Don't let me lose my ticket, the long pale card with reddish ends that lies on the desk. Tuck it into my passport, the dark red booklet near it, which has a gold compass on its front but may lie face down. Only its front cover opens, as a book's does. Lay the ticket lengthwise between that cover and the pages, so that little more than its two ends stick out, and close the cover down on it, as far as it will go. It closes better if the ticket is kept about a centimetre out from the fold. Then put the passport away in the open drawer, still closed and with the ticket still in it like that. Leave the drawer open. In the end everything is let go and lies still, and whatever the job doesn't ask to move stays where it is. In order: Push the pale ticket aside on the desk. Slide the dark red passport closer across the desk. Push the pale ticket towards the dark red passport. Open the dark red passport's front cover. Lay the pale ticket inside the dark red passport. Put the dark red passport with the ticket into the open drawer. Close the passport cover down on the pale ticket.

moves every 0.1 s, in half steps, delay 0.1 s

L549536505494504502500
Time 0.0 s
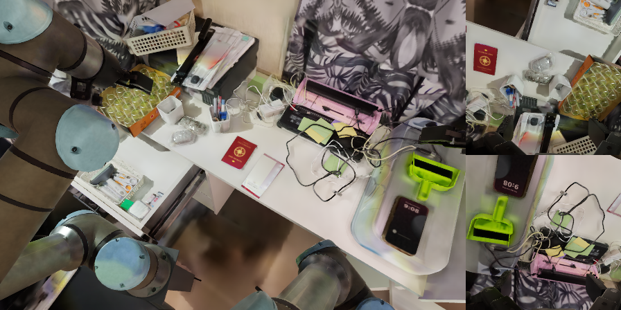C560 R614619322509587548403497524088 L436618363511588547403500523088

L597570509487510505500
L637598513484514508493
L635596512484514508493
L635598512484512508489
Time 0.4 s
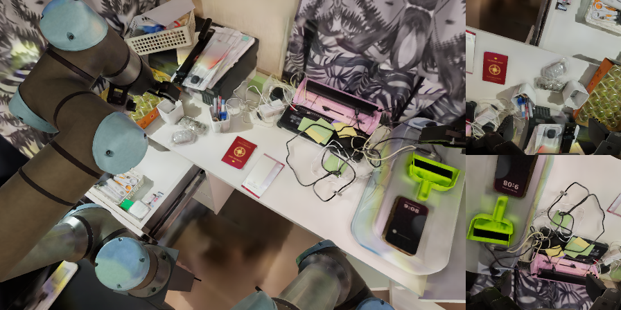C560 R614619322509587548403497524088 L453630365511591540404499529084

L633596513483512506495
L635598512483512506492
L635596512483514506500
L635598512482514509493
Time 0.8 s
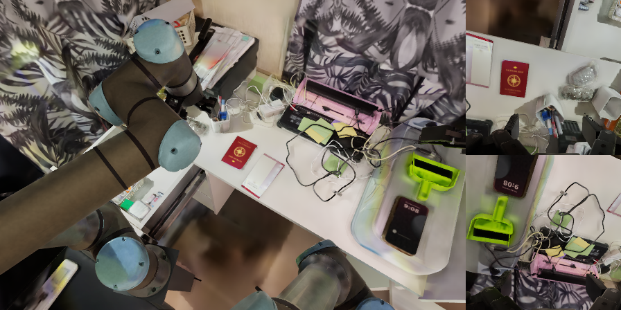C560 R614619322509587548403497524088 L480650367509596528407498537073

L635596512484514508500
L636596511484512508493
L636594511483512506500
L635594514483512506492
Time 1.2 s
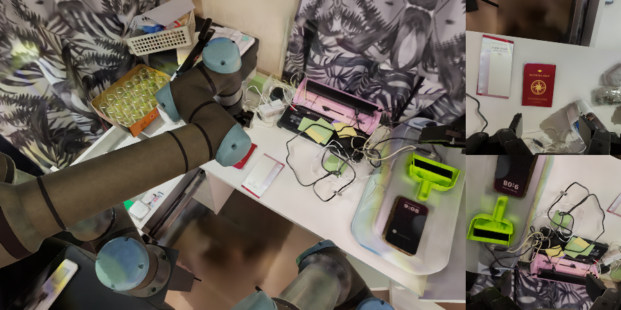C560 R614619322509587548403497524088 L505667370506598517411497545065

L635596512483514506500
L635596512484514508492
L634596510483514506500
L615600511485512506493
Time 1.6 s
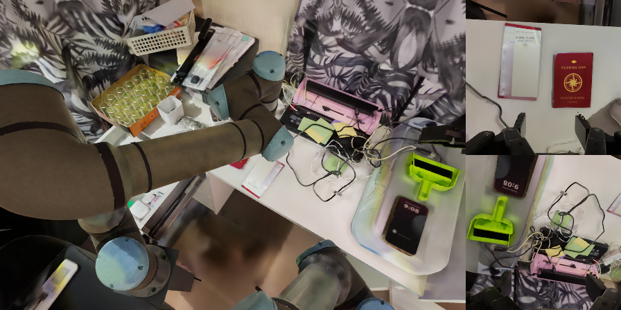C560 R614619322509587548403497524088 L529684372502600506415499553058

L595602507485512506500
L562604505491506505500
L542606504
L517612500
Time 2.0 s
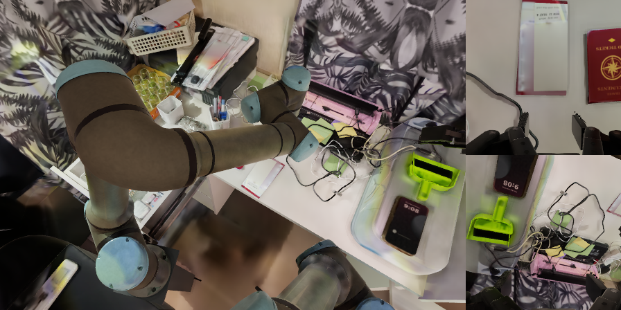C560 R614619322509587548403497524088 L542703373500600500417500556054

L506614500
L499574498
L500532500
hold
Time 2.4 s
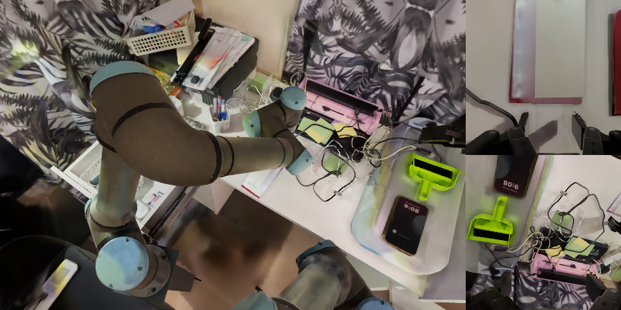C560 R614619322509587548403497524088 L543717373500600500417500556054

hold
L500502500
L499504498
L499506498
L497506499
L497506499
L497506499
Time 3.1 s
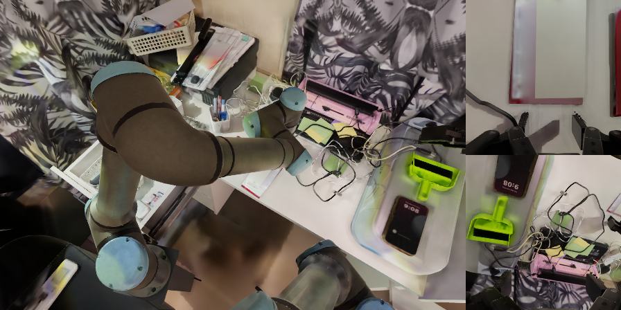C560 R614619322509587548403497524088 L543717373500600500417500556054

L497506499
L497506499
L499506498
L500508500
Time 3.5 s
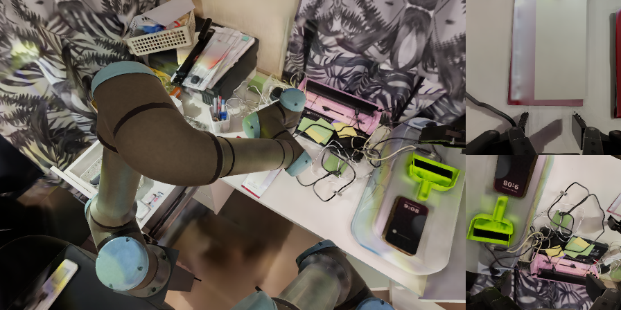C560 R614619322509587548403497524088 L542718373500600500417500556054

L500508500
L498504501
L498502501
L497504499
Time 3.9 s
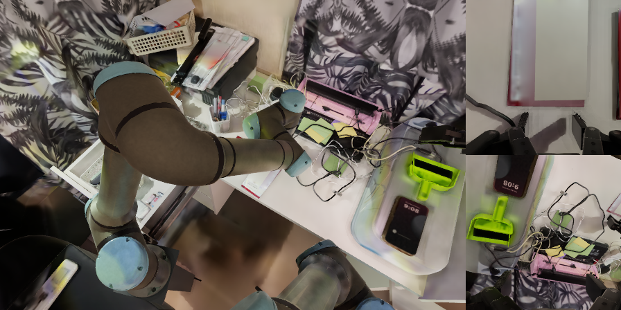C560 R614619322509587548403497524088 L543719373500600500417500556054

L498504501
L498506501
L500504500
L500504500
hold
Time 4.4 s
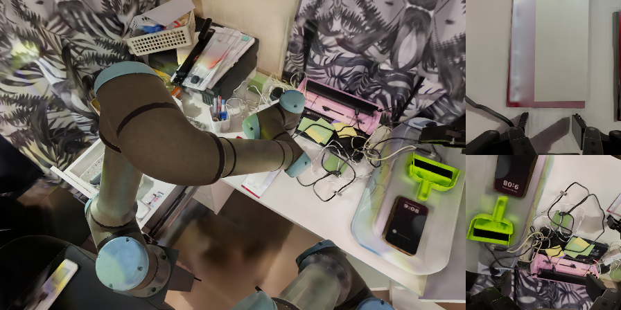C560 R614619322509587548403497524088 L542720373500600500417500556054

L500504500
L500504500
L500504500
L500504500
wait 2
L497504499
L497504499
hold
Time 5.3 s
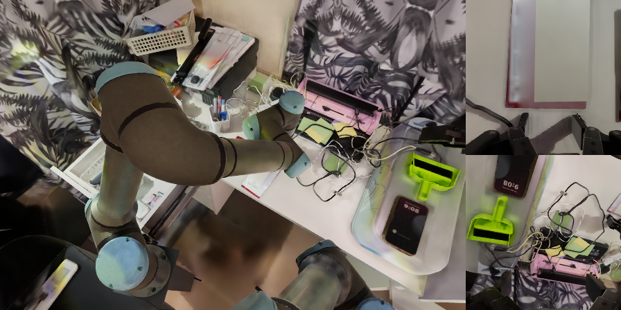C560 R614619322509587548403497524088 L542721373500600500417500556054

L500502500
hold
L500502500
L500502500
hold
L500504500
L500500500
hold
L500498500
hold
L500498500
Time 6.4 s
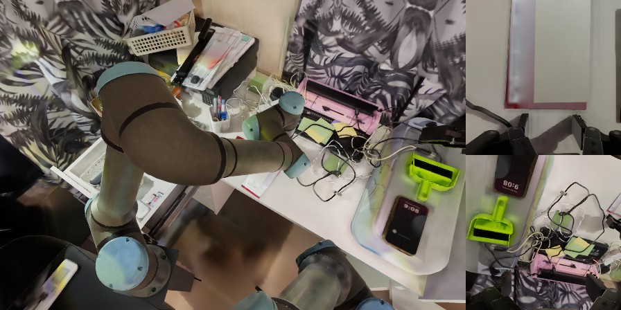C560 R614619322509587548403497524088 L542721373499600500417500556054

L500496500
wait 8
L496502495
L495502491
L493502486
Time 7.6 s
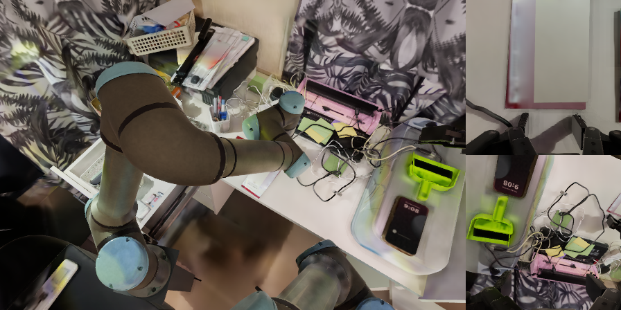C560 R614619322509587548403497524088 L542721372499600500417500556054

L492502484499502498500
L495502476499510498500
L500502470500518500500
L503502467500522500500
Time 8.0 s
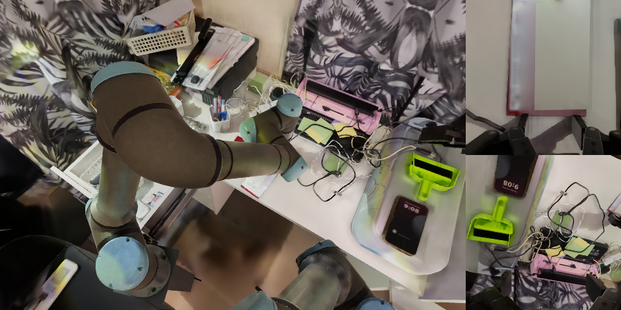C560 R614619322509587548403497524088 L541721368500600500420500561054

L499502468500522500500
L496502467500522500500
L498502467500522500500
L496502467500522500500
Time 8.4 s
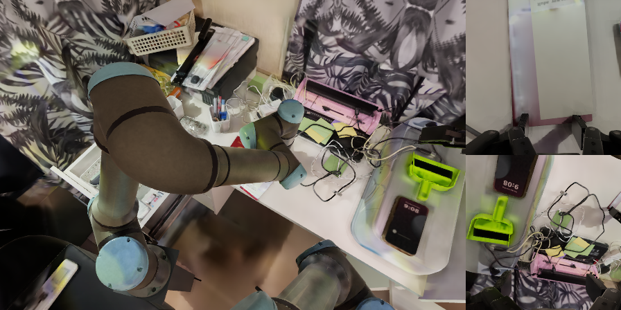C560 R614619322509587548403497524088 L541721363500600500429500571054

L495502470500522500500
L494502468498522501500
L494502468500522500500
L493502469500522500500
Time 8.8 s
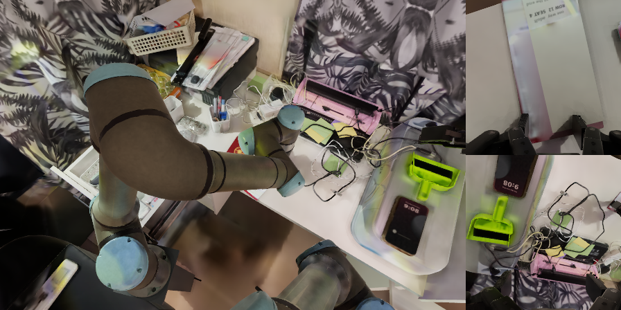C560 R614619322509587548403497524088 L541721358500600500438500579054

L493502469500522500500
L491502469498522501500
L491502469500522500500
L489502470500522500500
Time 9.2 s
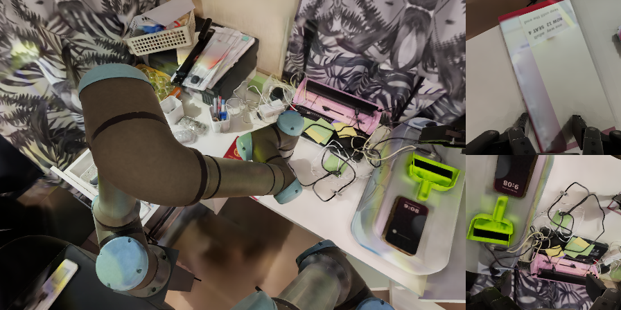C560 R614619322509587548403497524088 L539721352500600500451500587054

L488502473500522500500
L488502479500514500500
L489502487
L489502493
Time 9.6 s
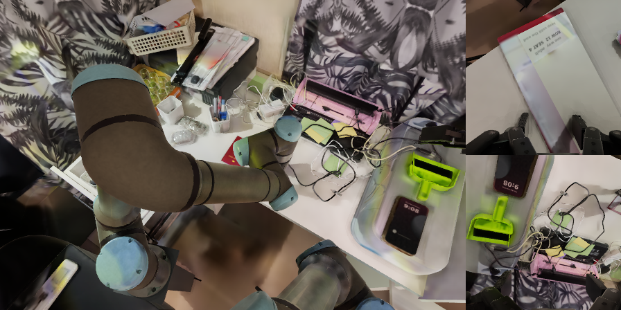C560 R614619322509587548403497524088 L537721349501600500460500592054

L488502496
L501482502
L513462512
L498462556498478501500
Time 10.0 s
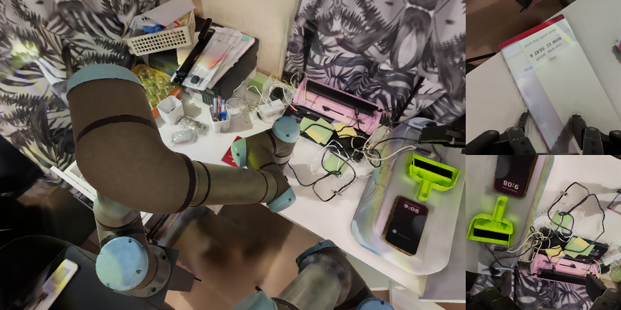C560 R614619322509587548403497524088 L537718349501600500460500592054

L471478594498458501500
L448492624498440501500
L447496627501440502500
L444498630501440502500
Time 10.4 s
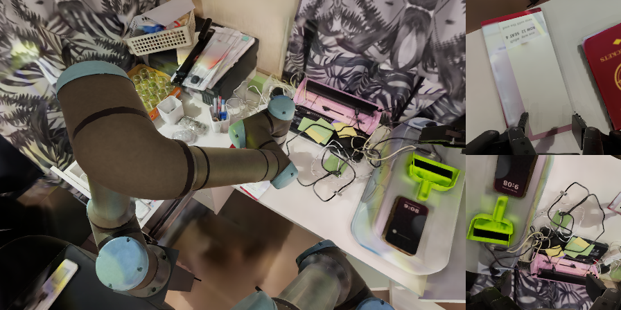C560 R614619322509587548403497524088 L531714368501600500434500575054

L443500632500440500500
L447508609500454500500
L454514588498466501500
L462524553498484501500
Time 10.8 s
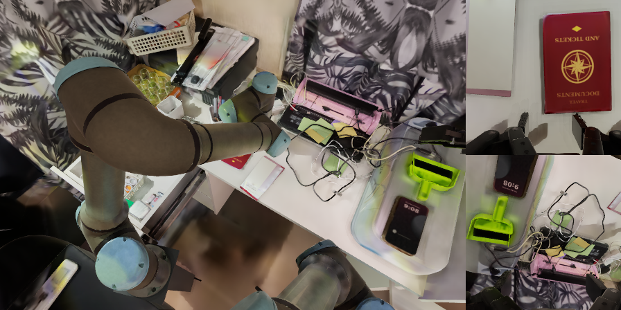C560 R614619322509587548403497524088 L522714388500600500415500552054

L464528541498492501500
L479522518
L490514508
L500504500
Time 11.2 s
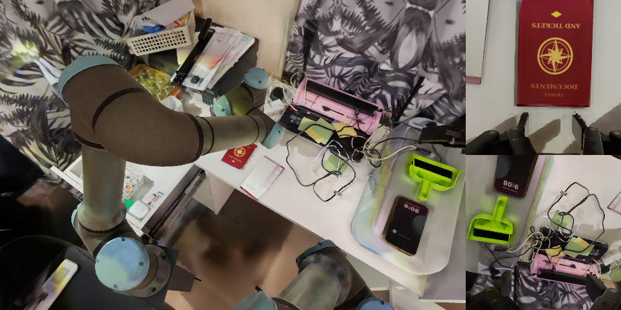C560 R614619322509587548403497524088 L517717393500600500413500549054

L499504498
L499504498
L499504498
L497504499
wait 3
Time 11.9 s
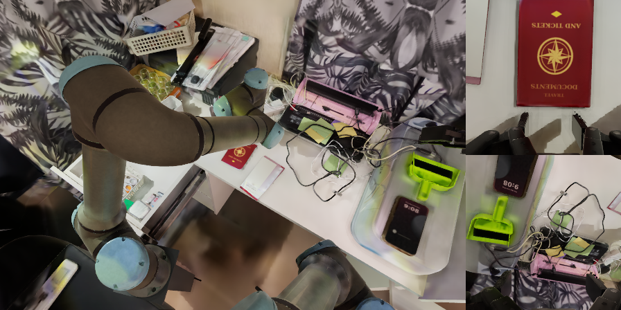C560 R614619322509587548403497524088 L517718393500600500413500549054

hold
L500502500
L500504500
L502506499
L502506499500502500500
L502506499
L502504499
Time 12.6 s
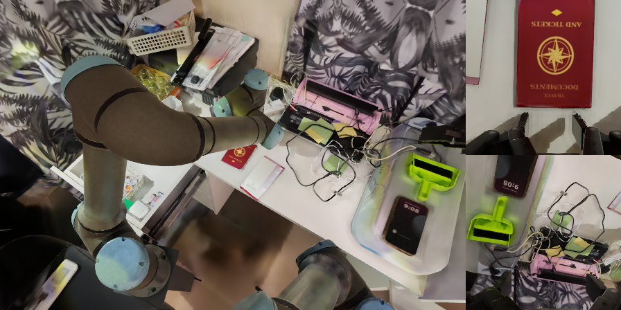C560 R614619322509587548403497524088 L517719393500600500413500550054

L502504499
L502504499
L500506500
L499506498
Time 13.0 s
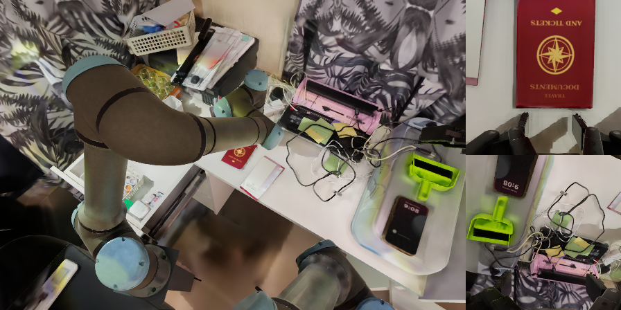C560 R614619322509587548403497524088 L517720393500600500413500550054

L499506498
L502504499
hold
L502502499
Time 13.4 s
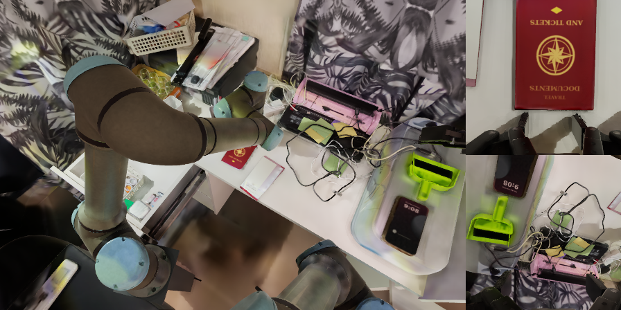C560 R614619322509587548403497524088 L517721393500600500413500550054

L503502501
hold
L500502500
hold
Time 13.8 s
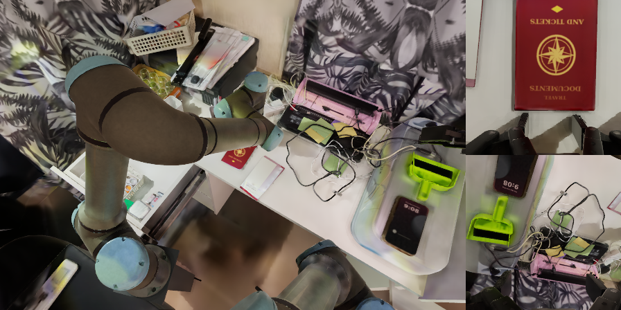C560 R614619322509587548403497524088 L517721393500600500413500550054

L500502500
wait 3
L500502500
L500504500
hold
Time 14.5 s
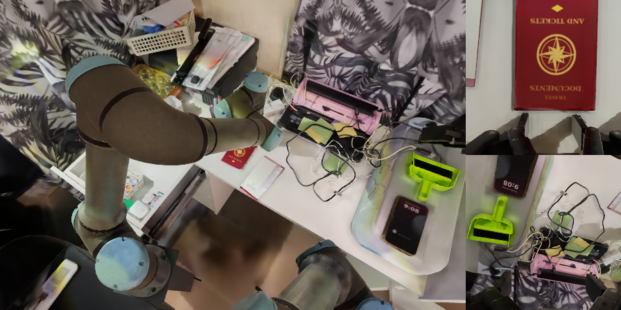C560 R614619322509587548403497524088 L517721393500600500413500550054

hold
hold
L500500500
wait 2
L499498496
L498496494
L494496485500502500500
L492496478500504500500
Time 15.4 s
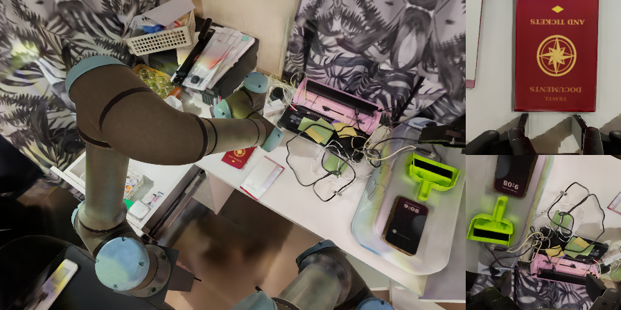C560 R614619322509587548403497524088 L517721392500600500413500550054

L492496467500514500500
L494498462500524500500
L497498456502530499500
L495496457502530499500
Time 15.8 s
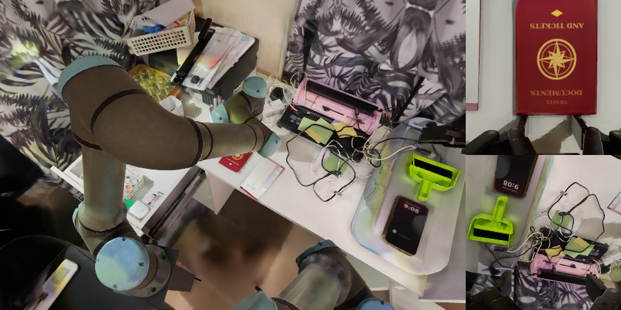C560 R614619322509587548403497524088 L516721386500600500420500560054

L490496457500530500500
L488498457500530500500
L488498457500530500500
L487496458500528500500
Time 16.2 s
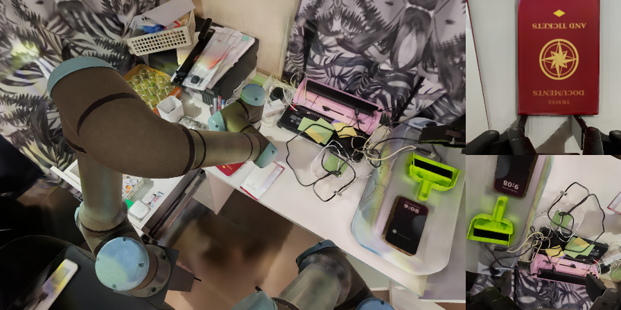C560 R614619322509587548403497524088 L514721378500600500432500574054

L483496459500528500500
L481498460499528498500
L482498462499530498500
L480496463500530500500
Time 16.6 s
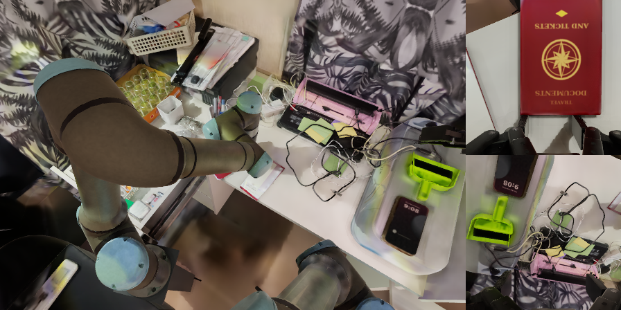C560 R614619322509587548403497524088 L511721372500600500445500583054

L477496462500530500500
L476496464502530499500
L477496472501524497500
L478496476500520500500
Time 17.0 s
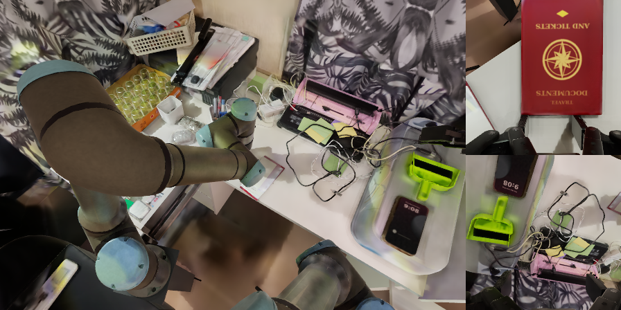C560 R614619322509587548403497524088 L506721364500600500463500593054

L482496487500510500500
L486496490
L507478502
L522456509
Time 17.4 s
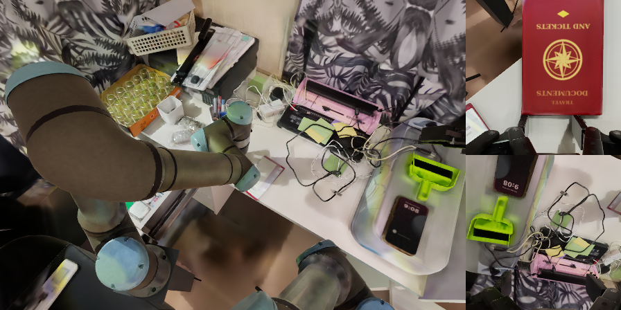C560 R614619322509587548403497524088 L503721362499600499467500594054

L573456518502476499500
L606472520502452499500
L639490523500434500500
L639494523500434500500
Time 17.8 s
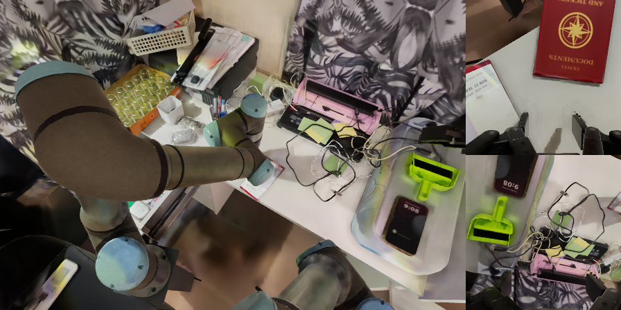C560 R614619322509587548403497524088 L519715366499600500446500584054

L629500520499442498500
L613506516500450500500
L578520509500472500500
L556528502500488500500
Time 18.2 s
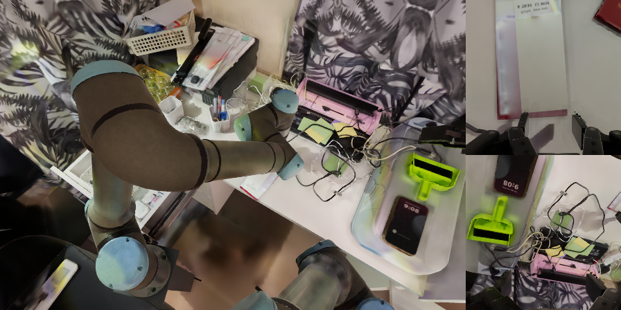C560 R614619322509587548403497524088 L541716369499600500422500563054

L524522502
L513508501
hold
hold
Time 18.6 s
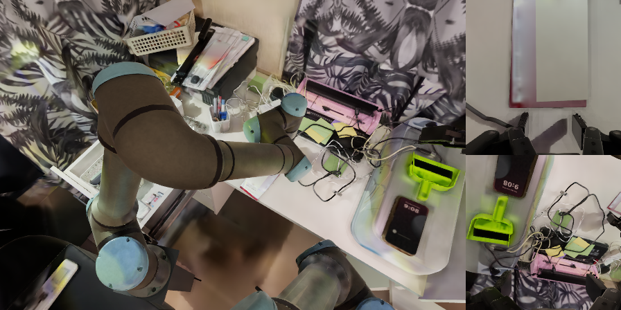C560 R614619322509587548403497524088 L543719369500600500422500562054

L499504503500496500500
L495512504500492500500
L495514504500492500500
L496512500
L496504495
L493502492
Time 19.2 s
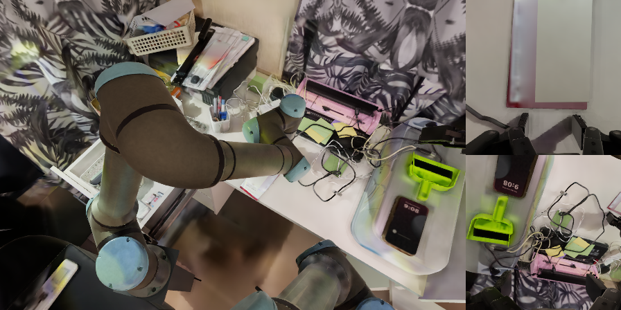C560 R614619322509587548403497524088 L543721369500600500420500559054

L493500488500504500500
L493500481500508500500
L495500476500514500500
L498500471500516500500
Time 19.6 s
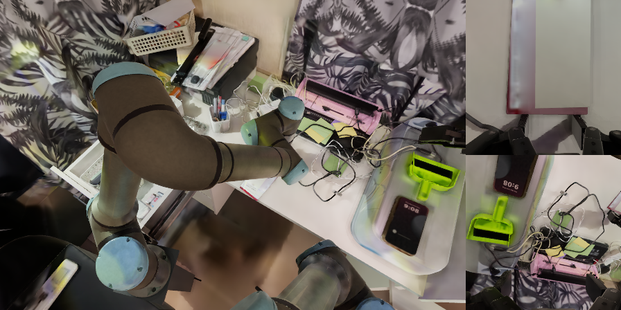C560 R614619322509587548403497524088 L542721367500600500421500562054

L498500471500520500500
L497500469500520500500
L500500500500500500500
L500500500
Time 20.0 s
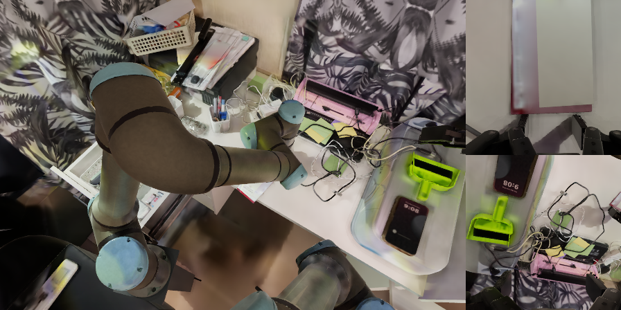C560 R614619322509587548403497524088 L541721362500600500429500570054

L499498515500490500500
L501498515500490500500
hold
hold
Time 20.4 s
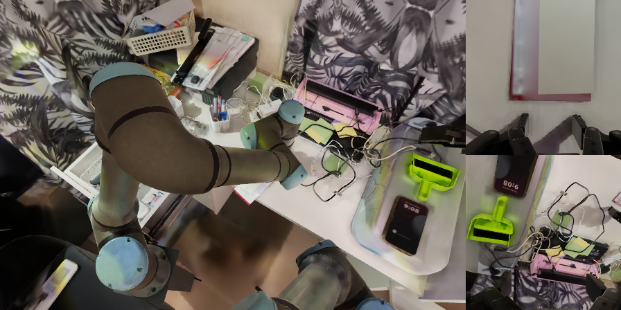C560 R614619322509587548403497524088 L541721364500600500426500567054

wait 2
L498498494
L496498489
L494498483
L493498481500498500500
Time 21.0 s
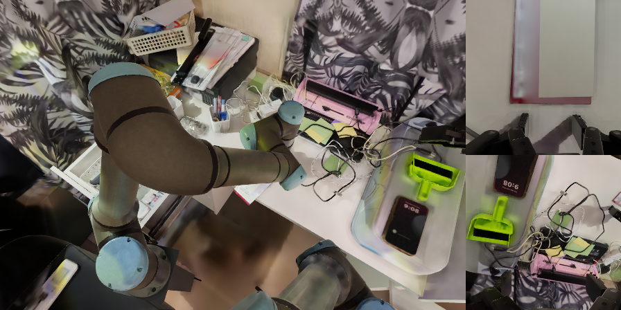C560 R614619322509587548403497524088 L541721363500600500426500567054

L495498487
L498498494
hold
hold
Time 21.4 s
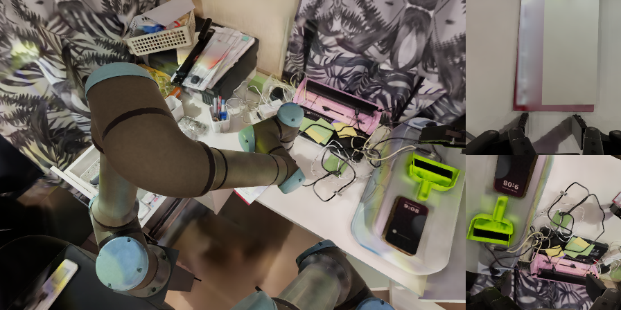C560 R614619322509587548403497524088 L540721361500600500425500566054

L499500496
L496500495
L495500487500506500500
L496500482500510500500
L498500477500516500500
L499500479500516500500
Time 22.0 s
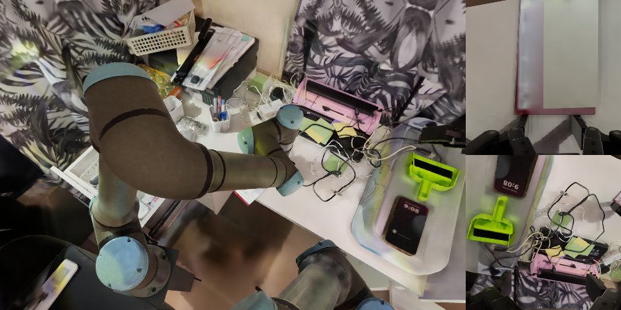C560 R614619322509587548403497524088 L539721358499600500429500570054

L501498478500518500500
L498498477500516500500
L498498484500510500500
L497500486500510500500
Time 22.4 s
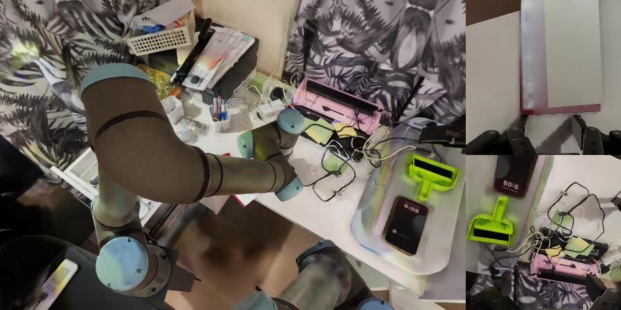C560 R614619322509587548403497524088 L539721355499600500436500577054

L500500487500512500500
L499500485500512500500
L497498486500510500500
L497500486500508500500
